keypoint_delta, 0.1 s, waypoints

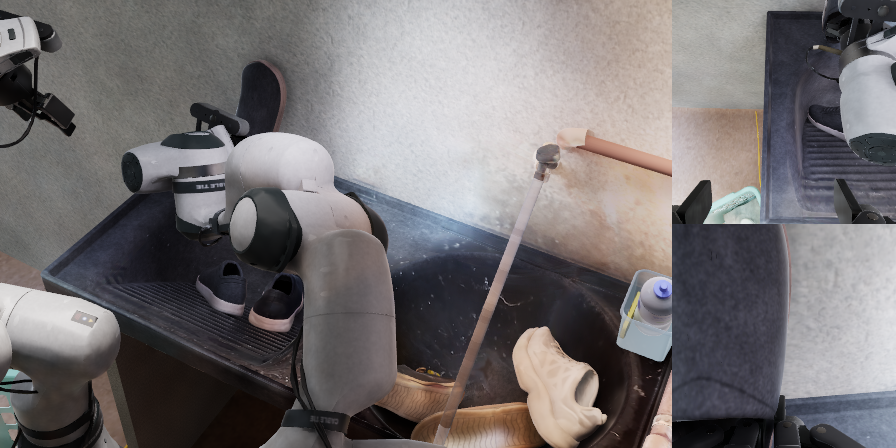R -148 988 1378, 57 38 73, 79 -1 -61, 9. L -468 773 1146, 23 88 41, 87 0 -49, 89. Camera 1085, 0 65 76, 100 0 0

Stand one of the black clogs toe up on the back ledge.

R498500501504504496490504507 L499500500502499501502501500
